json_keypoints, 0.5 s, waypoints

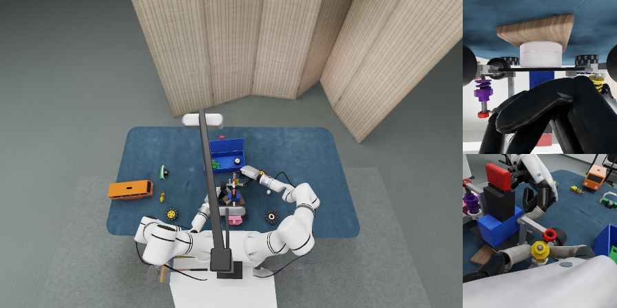R 369 -37 89, -41 79 -45, 83 53 18, 22, tips -1 95 123, -16 115 150, -14 79 81, -30 80 71, -46 83 61. L 282 2 79, 1 -95 -31, 100 1 0, 30, tips 0 91 123, 20 120 148, 18 80 81, 34 81 71, 54 79 71. Camera -100 -13 1288, 48 0 -88, -2 -100 -1
{"right": {"points": [418.5, -132.1, 143.4, 351.9, -48.4, 85.1, 386.6, -26.1, 92.5], "thumb": [-1.0, 95.0, 122.8], "index": [-16.3, 115.1, 150.2], "middle": [-13.9, 79.3, 80.9], "ring": [-30.3, 79.7, 70.7], "little": [-45.9, 83.0, 61.1]}, "left": {"points": [281.0, 115.9, 115.9, 307.2, 1.9, 79.3, 257.6, 1.3, 79.2], "thumb": [-0.3, 91.0, 123.1], "index": [20.4, 120.3, 147.8], "middle": [17.9, 79.8, 81.4], "ring": [33.5, 80.8, 70.6], "little": [54.4, 79.4, 70.9]}}

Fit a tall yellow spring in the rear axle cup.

{"right": {"points": [419.7, -117.2, 147.1, 361.2, -36.1, 80.0, 377.7, -25.0, 82.0], "thumb": [-1.0, 94.9, 123.0], "index": [-16.3, 114.9, 150.1], "little": [-45.9, 82.9, 61.1]}, "left": {"points": [282.5, 118.4, 115.7, 294.4, 4.6, 78.3, 274.4, 4.2, 78.3], "index": [20.4, 119.9, 147.7], "little": [54.3, 79.4, 70.9]}}
